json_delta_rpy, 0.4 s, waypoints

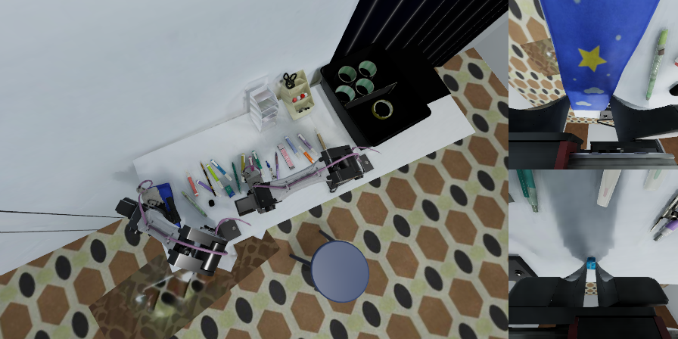R 26 74 14, 13 0 -99, 4 -100 1, 16. L 128 445 33, 10 4 -99, 1 -100 -4, 77. Camera -23 149 1023, 20 -10 -98, -44 -90 1

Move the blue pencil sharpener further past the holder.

{"right": {"position": {"x": -0.9, "y": 0.4, "z": 5.0}, "rotation": {"roll": -0.8, "pitch": 0.0, "yaw": 0.6}, "grip": 0.00}, "left": {"position": {"x": 1.2, "y": -5.0, "z": -6.9}, "rotation": {"roll": -2.4, "pitch": 0.4, "yaw": 0.1}, "grip": 0.43}}
